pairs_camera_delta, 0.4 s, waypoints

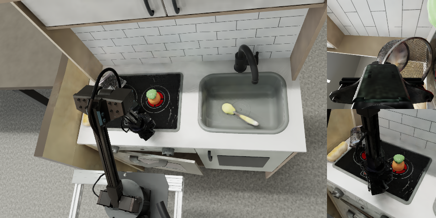R -153 -53 770, -66 -74 14, 5 15 99, 11. Camera 737, -23 -35 -91

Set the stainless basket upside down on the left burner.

position x=+16 y=+19 z=+1 rotation rx=-10.1 ry=+8.4 rz=-0.4 grip=+16
